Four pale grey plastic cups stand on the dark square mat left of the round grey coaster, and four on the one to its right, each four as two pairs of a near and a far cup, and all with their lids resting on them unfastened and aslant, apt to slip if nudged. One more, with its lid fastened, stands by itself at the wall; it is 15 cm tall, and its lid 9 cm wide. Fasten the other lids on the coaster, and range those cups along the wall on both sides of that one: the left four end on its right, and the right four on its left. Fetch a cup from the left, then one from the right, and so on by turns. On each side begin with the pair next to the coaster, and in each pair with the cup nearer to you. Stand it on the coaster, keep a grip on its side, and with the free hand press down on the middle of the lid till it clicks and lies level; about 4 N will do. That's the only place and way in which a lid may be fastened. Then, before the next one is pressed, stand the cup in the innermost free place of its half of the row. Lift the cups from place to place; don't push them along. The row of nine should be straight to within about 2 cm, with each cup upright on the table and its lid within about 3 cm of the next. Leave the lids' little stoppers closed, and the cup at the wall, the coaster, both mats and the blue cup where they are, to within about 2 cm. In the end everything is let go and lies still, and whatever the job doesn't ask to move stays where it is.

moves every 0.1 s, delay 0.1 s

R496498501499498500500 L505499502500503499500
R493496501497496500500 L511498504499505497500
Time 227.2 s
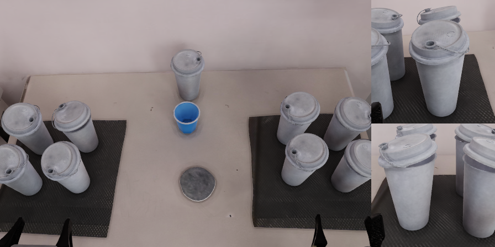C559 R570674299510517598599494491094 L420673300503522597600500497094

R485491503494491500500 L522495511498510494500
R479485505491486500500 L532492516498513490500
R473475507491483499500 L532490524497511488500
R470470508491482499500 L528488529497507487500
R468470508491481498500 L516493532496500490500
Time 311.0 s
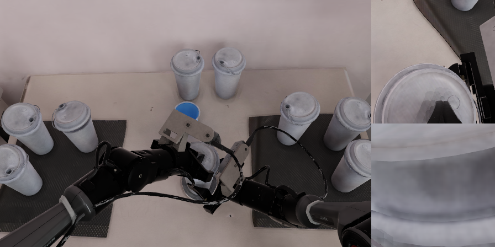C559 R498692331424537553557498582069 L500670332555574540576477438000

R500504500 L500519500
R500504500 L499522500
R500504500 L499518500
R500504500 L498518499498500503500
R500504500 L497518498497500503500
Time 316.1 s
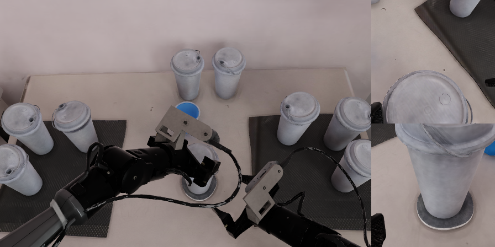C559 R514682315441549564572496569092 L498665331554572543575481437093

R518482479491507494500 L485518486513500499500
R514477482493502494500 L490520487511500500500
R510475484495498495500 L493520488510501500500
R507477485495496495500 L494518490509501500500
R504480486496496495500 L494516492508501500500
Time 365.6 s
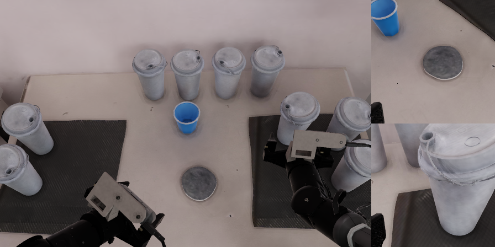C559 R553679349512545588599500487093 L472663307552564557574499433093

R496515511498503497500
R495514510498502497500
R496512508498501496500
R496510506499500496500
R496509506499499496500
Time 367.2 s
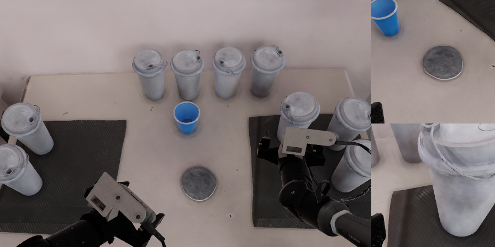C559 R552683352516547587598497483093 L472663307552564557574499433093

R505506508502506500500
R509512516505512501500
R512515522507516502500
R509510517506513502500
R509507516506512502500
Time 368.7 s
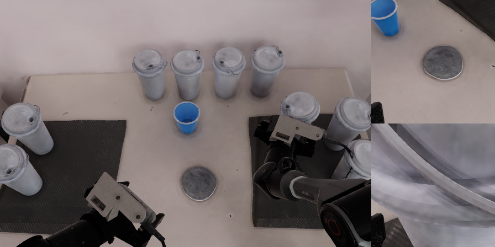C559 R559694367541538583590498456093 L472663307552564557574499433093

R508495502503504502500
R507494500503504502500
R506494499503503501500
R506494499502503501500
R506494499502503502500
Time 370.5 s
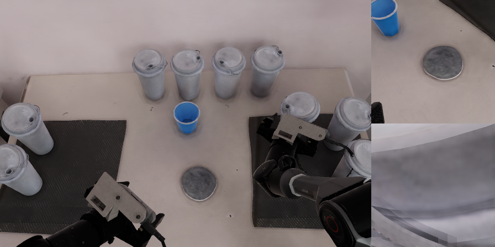C559 R561693368545536582588501452092 L472663307552564557574499433092

R500500501500500500492 L500500499500500500492
R500500500500500500492 L500500500500500500492
R500499500500500500492 L500500500500500500492
R500499500500500500492 L500500500500500500492
R500499500500500500492 L500500500500500500492
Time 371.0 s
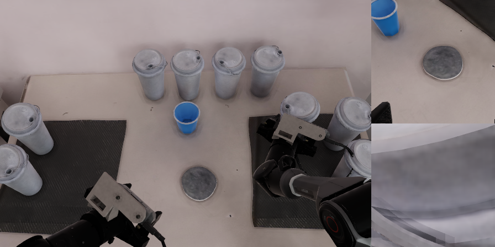C559 R561693368545536582588501452078 L472663307552564557574499433079

R500500500500500500492 L500500500500500500492
R499495500500499500492 L500500500500500500492
R499489500499499500492 L500500500500500500492
R494486497499496500492 L500500500500500500492
R489487495499493500495 L500500500500500500492
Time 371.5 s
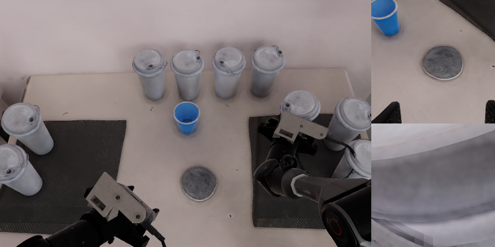C559 R561691368544536582588501452069 L472663307552564557574499433064

R481490491499488500495 L500500500500500500492
R473492488499483500506 L500500500500500500492
R464494486499478499500 L500500500500500500492
R460495485499476500500 L500500499500500500492
R458496484499475500500 L500500500500500500492
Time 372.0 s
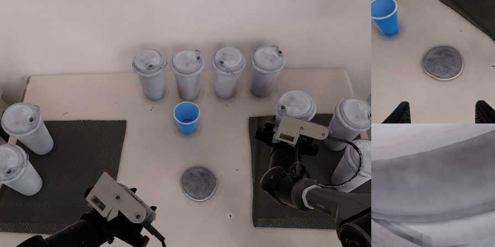C559 R555686363530536588595500468069 L472663307552564557574499433050

R458497483499475500500 L500500500500500500492
R458498482499475500500 L499500500500500500492
R458498481499475500500 L500500500500500501492
R458499481499475500500 L500500500500501501492
R459499481499476500500 L500500500500500500492
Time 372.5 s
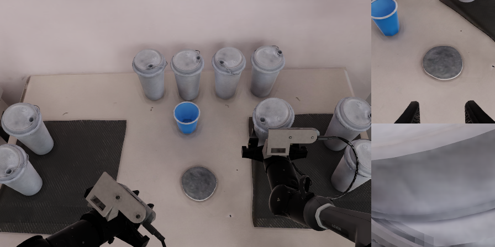C559 R540684356500537593600499500069 L472663307552564557574499433036

R460500481499476500500 L499500500500500501492
R460501480499477500500 L500500499500500500492
R461501480499477500500 L500500500500500500492
R462501480499477500500 L500500500500500500492
R463501481499477500500 L500500500500500500492
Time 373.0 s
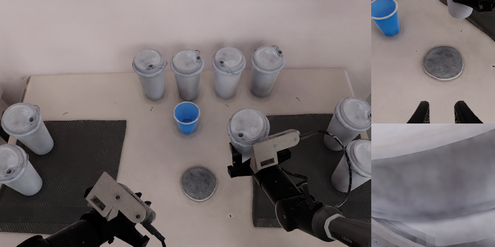C559 R525683347469537588594498534069 L472663307552564557574499433021

R464501481498478501500 L500500500500500500492
R465502481498478501500 L504499504498499499493
R466502482498479501500 L509498509496499498494
R468501485499481501500 L520496517494499497495
R469501487499482502500 L527496524493499497495
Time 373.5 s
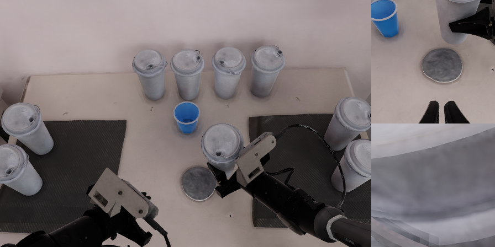C559 R510683338442538572577497564069 L474663309552564556575497434007

R479502494499489503500 L521497518494500498495
R480504495498490503500 L521496518494500498500
R480505496498490503500 L523495519494500498500
R481509497498491503500 L527495522494500498500
R483512497498492503500 L527495523493500498500
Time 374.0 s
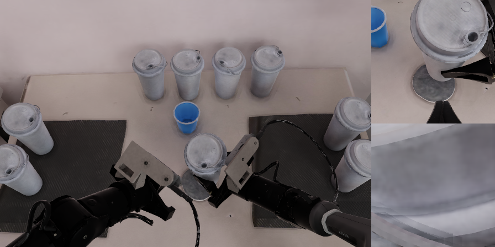C559 R501684332428538558561495579069 L484662318553568551575490434000

R489514501498496503500 L524495521494500498506
R493514504497500503500 L522495518494500498500
R496512506498502503500 L520496515495501498500
R499511507498503503500 L517496513495500498500
R500507508498504503500 L511495507497500498500
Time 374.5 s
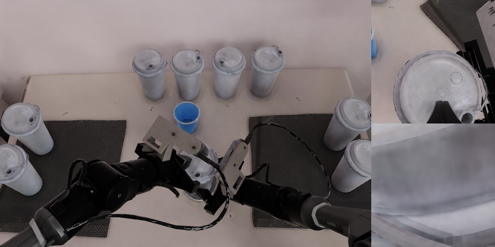C559 R497689329423538551553496584069 L494663328553572545575485436000

R501505508498504503500 L509494504497500497500
R501504508498505503500 L508493503498500497500
R502503508498505503500 L508493503498500497500
R502503508497505502500 L506492502498499497500
R502504507497505502500 L505492501498499497500
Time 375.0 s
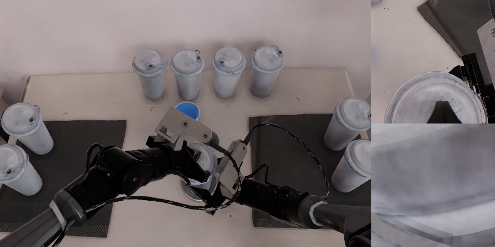C559 R497689330423537551553495584069 L499665332553574542575483436000

R501503506497504502500 L505491501498499496500
R501501504498503502500 L503490499498499496500
R500500502 L503490498498499496500
L504490498498499496500
L503489497498499496500
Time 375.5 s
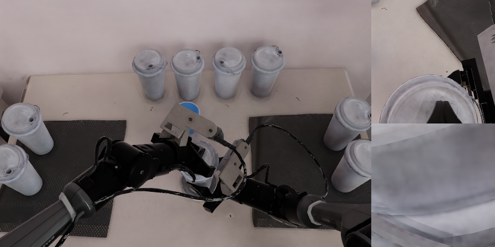C559 R498690331424538553557499582069 L501666334553574541575481437000

L501488496498499496500
L499487495499499497500
L499487494499499497500
L499487494500499497500
L498488494500499497500
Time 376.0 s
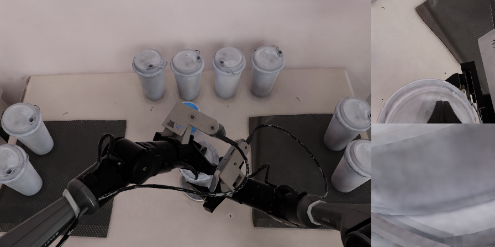C559 R498690331424537553557499582069 L502666334553575540576479438000

L499488495
L499490496
L499494497
L500498498
hold
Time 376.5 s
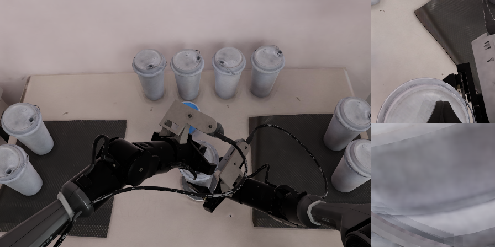C559 R497690331424537553557499582069 L501663333554573541576478439000

hold
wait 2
R500502500 L499506497
R500505500 L498511495
R500507500 L498515496500501500500
R500507500 L499515499
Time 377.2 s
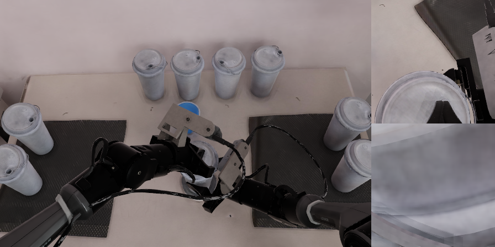C559 R497691331424537553557500582069 L500666332554574540576477440000

R501506500 L501514501
R501505499 L501514502
R501504499 L502514502
R502504499 L502515502
R502504499 L501518502
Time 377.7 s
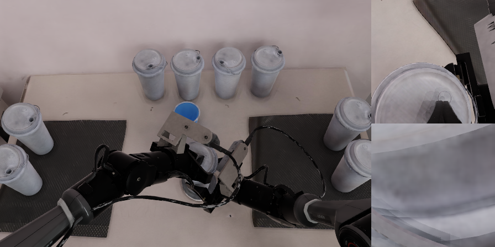C559 R497692332424536553557500582069 L500670332555573541576476439000

R502504498 L500521501
R502504498 L499520500
R502503498 L498520499499501503500
R501503498 L498520498498502504500
R501503499 L498519498497502504500
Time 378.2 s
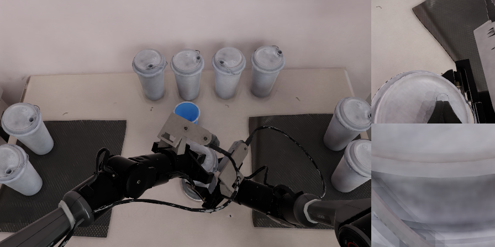C559 R497692332424536553557500582069 L501670332557570543575476439000

R501503499 L498517498497501504500
R501503499 L498517498497501504500
R501503499 L498516498497501504500
R501503499 L498515498498501504500
R501503499 L498505498498501503500
R501502499 L498496498498501503500
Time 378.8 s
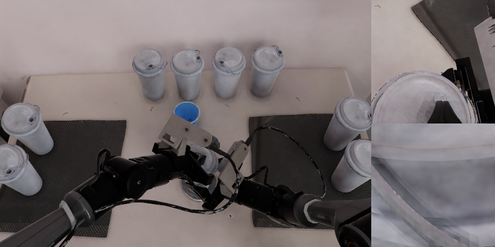C559 R497692332424536554557500582069 L501671332557570543575477438000

R501502499 L498492498497500503500
R501502499 L498488498498500502500
R501502499 L498487499
R501502500 L499485500
R501502500 L500482501
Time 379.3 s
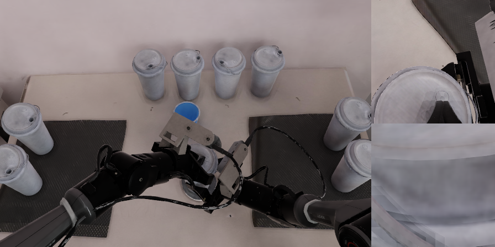C559 R497692332423536553557499582069 L501671331555574540575478438000

R501502500 L500479502
L501476503
L501474504503499497500
L502473504503499497500
L502475504504499497500
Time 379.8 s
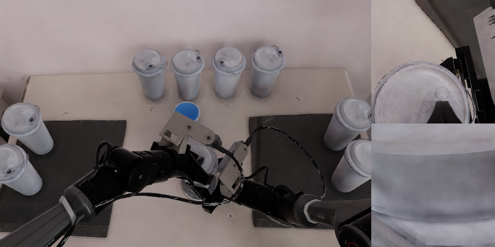C559 R497692332423536554557499582069 L500670330553576537575478438000

L502477504504499496500
L502479504504499496500
L503479504504499496500
L503479504504499496500
L503479504504499496500
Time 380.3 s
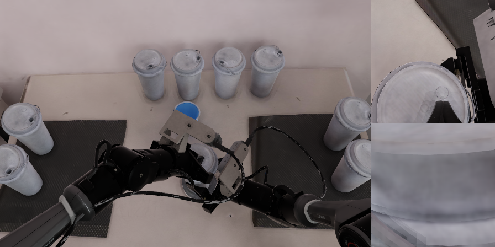C559 R497692332424536554557499582069 L500669331553576537576478438000

L502482503504499496500
L501486502503500497500
L500490501502500498500
L500493502
L500497501
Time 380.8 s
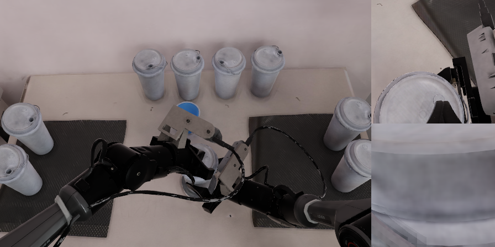C559 R497692332424536554557499582069 L500665332554574540575477438000

hold
hold
hold
R500500500500500499525 L500500500500500500540
R500500500500500499525 L500500500500500500540
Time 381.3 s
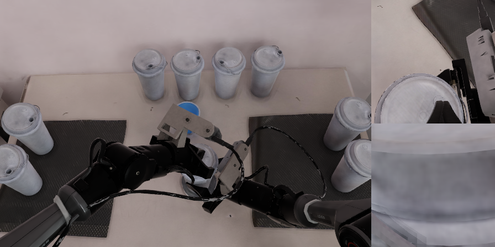C559 R498693332424537554557499582074 L501664332555574540575477438006

R497495500501499502514 L500500500500500500540
R493486501504498506500 L500500500500500500540
R499482498504499506500 L500500500500500500540
R507483494503499504500 L500500500500500500532
R519482485 L500500500500500500517
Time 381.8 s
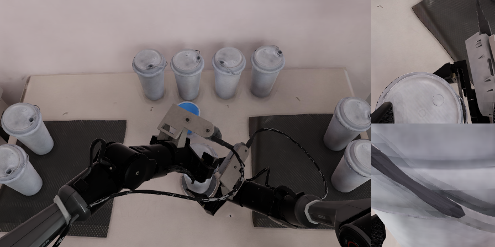C559 R499695331425540553557499582093 L501664332555574540575477438082

R526479479500501501500 L500500500500500500506
R523480480
R520481475498505499500 L498500499502500500500
R519483470496509496500 L495500498504501500500
R515487474495509496500 L495501498504501501500
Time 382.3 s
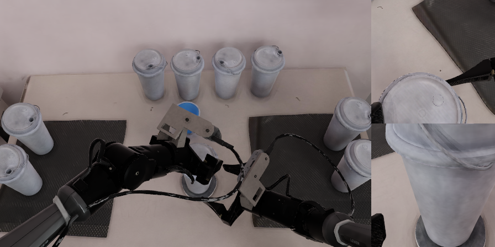C559 R508687322427540555559497581093 L500664332555573540575477438093

R512487474493513495500 L488505494508501500500
R510484471492516495500 L482509490511499499500
R508490479492514496500 L485508492509499499500
R512489482491511496500 L490512491509499500500
R513484483491508495500 L491517490510500500500
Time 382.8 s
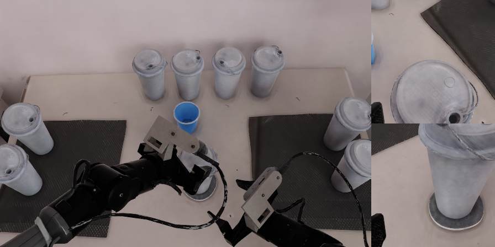C559 R512680311439548563571496571093 L494665329556567548575483436093

R514476484493505495500 L492522488511500501500
R514473487493503495500 L493523489510500501500
R514476488493501495500 L495520491509501501500
R510479488493499495500 L496517493508502501500
R506487492495499497500 L499512495506502500500
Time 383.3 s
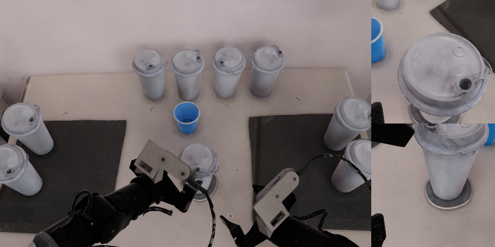C559 R518670306447557563574496567093 L490672325555561557576492436093

R506489495496500497500 L500510496505503501500
R505490496496500497500 L500510496505503501500
R505489497496500497500 L500510496505503502500
R504491497497500497500 L501510497505503502500
R503493498497500498500 L501508498504503502500
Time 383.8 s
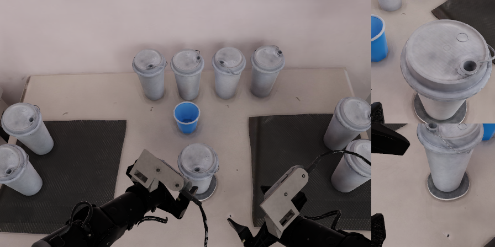C559 R521665303449561560574497567093 L488674324556558559575495434093

R503494498497500498500 L502508498504503502500
R502495499 L502507497503502502500
R501495499 L503506498502502501500
R502494499497500498500 L503505498
R501496500 L503505498
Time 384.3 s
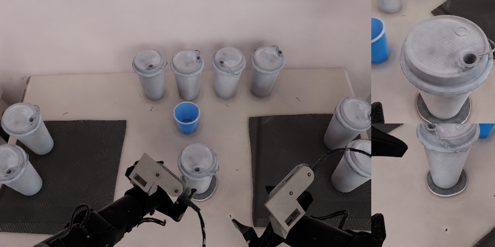C559 R523662302450563559574496567093 L487675323556557560574498433093

L503505498
L503505498
R498500501 L503504499
R498500501 L502504499
R498501501 L501504500
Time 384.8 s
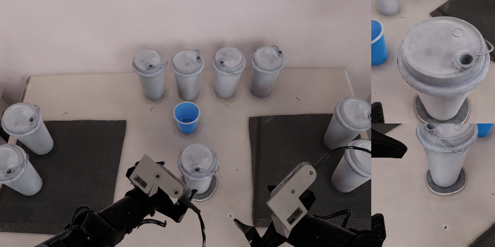C559 R523661302450564559574496567093 L488675323557556560573498432093

R498502501 L501504500
R499502500 L500503500
hold
hold
hold
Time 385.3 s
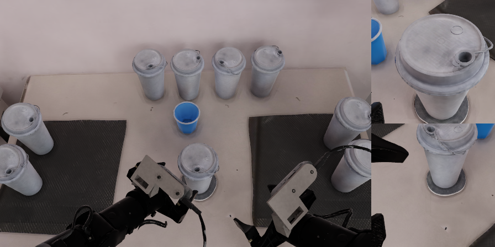C559 R523660302450564559574497567093 L488676323557556560573499432093

L503504504
L507507507
L514512514
L518512518
L517506517
L515504515
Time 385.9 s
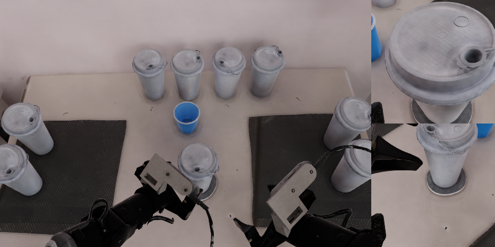C559 R523661302450564559574497567093 L491683326556558559573499432093

L514502513
L513501513
L511499511
L510497510502500498500
L507494507502500498500
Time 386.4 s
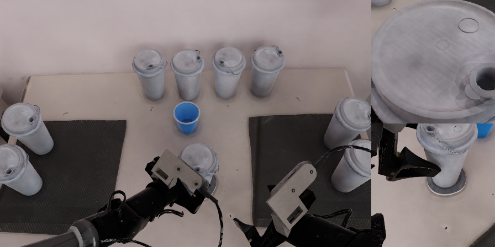C559 R523661302450564559574497567093 L495687331556559559573499432093

L507493507502500498500
L507493507502500498500
L507494508502500498500
L507494508502500498500
L506492506502500498500
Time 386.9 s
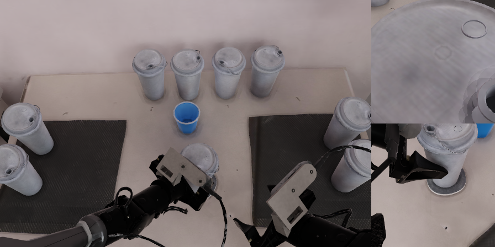C559 R523661302450564559574497567093 L497690333555559559573499432093

L504490504503500498500
L503489503503500497500
L503489503502500498500
L502490502
L501491502
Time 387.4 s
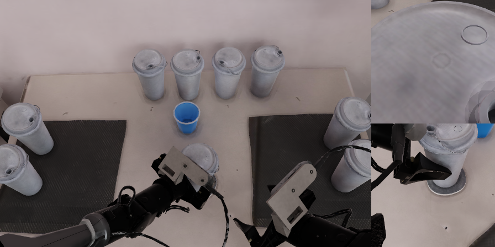C559 R523661302450564559574497567093 L498690333556558559573499432093

L501492501
L501493501
L500494501
L500495500
L499497500
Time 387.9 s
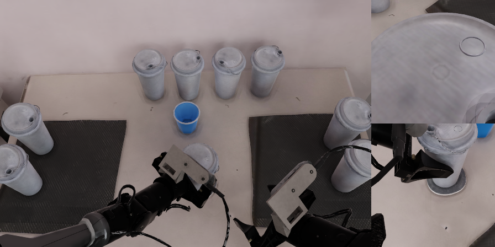C559 R523661302450564559574497567093 L499688334556557560573499432093

hold
hold
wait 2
L500500500500500500495
L500500500500500500495
L500500500500500500492
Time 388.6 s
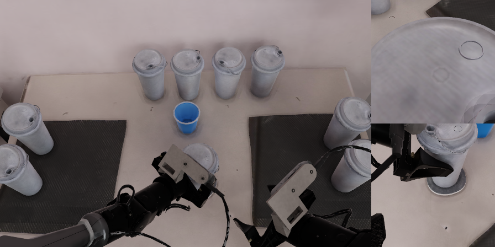C559 R523661302450564559574497567093 L499688334557557560573499432090

L500500500500500500492
L500500500500500500492
L500500500500500500492
L500500500500500500492
L500500500500500500492
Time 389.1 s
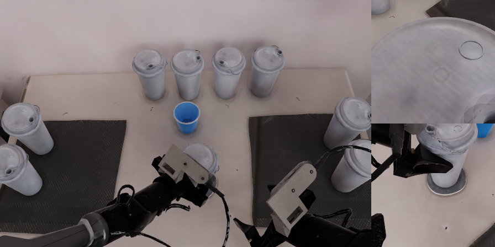C559 R523661302450564559574497567093 L499688334557557560573499432076

L499494501501500500492
L498489502500499500495
L490485511501497500495
L482483520501494500506
L473486529500491499500
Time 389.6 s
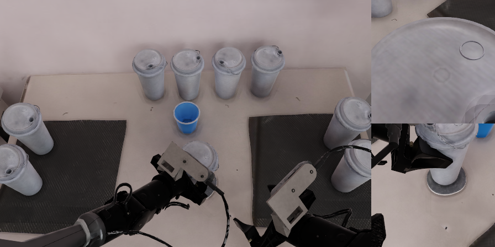C559 R523661302450564559574497567093 L498685335556557560574499433074

L470490532500490499500
L470493532500490500500
L469494532500490500500
L468497533500489500500
L468499534500489500500
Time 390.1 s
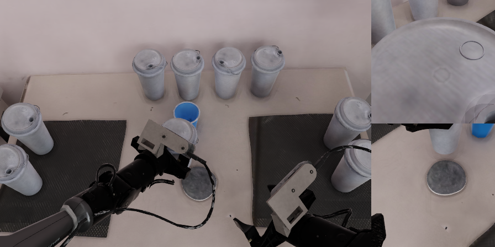C559 R523661302450564559574497567093 L486680348547556568583499444074

L468503534499489500500
L468504534499489500500
L468504534499489500500
L468504533499490501500
L467504534499490501500
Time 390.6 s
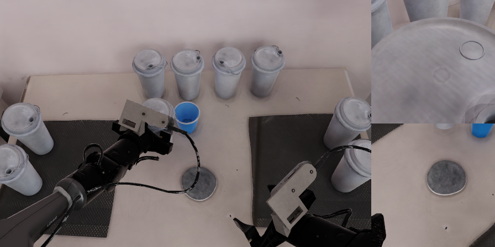C559 R523661302450564559574497567093 L473679361537556574590499456074

L467504533500489500500
L467504533500490500500
L467503533500490500500
L467502533500490500500
L467502533500490500500
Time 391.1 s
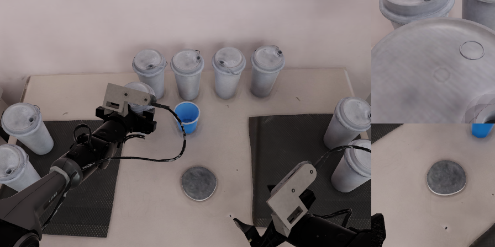C559 R523661302450564559574497567093 L460681374526556579595499469074

L466502533500491500500
L466502532500491500500
L467502533500492499500
L469501534501492499500
L470501534501493499500
